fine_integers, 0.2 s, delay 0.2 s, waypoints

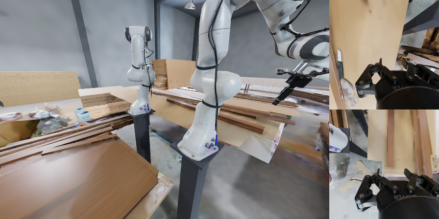R 373 -544 557, 2 34 -94, 100 -1 2, 87. L 245 638 458, 1 -3 -100, -97 -23 0, 71. Camera -492 -571 737, 61 71 -36, 76 -65 1
37301,-54404,55679,-20479,-20327,-3769,8670,24467,63808,45832,24465,-19425,378,7116

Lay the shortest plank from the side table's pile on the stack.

36755,-53618,56449,-20570,-20086,-3718,8685,17426,66407,47548,25744,-17977,81,7084
